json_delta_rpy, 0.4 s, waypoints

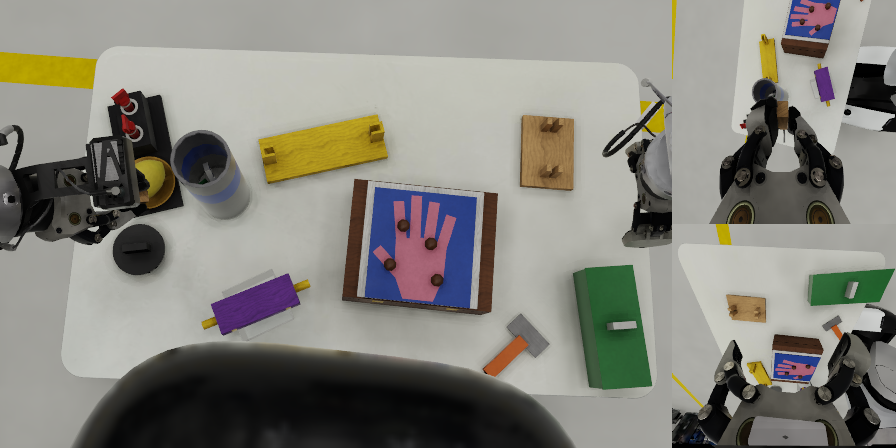R 415 -400 242, 2 -14 -99, -99 -10 0, 123. L 330 235 377, 28 -59 -76, -96 -22 -19, 14. Camera 170 -9 1092, 20 2 -98, 8 -100 0

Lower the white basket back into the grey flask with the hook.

{"right": {"position": {"x": 0.3, "y": 0.1, "z": 0.0}, "rotation": {"roll": 0.1, "pitch": -0.1, "yaw": 0.0}}, "left": {"position": {"x": -59.9, "y": 21.0, "z": -123.0}, "rotation": {"roll": 22.5, "pitch": 2.9, "yaw": -12.5}, "grip": 0.00}}
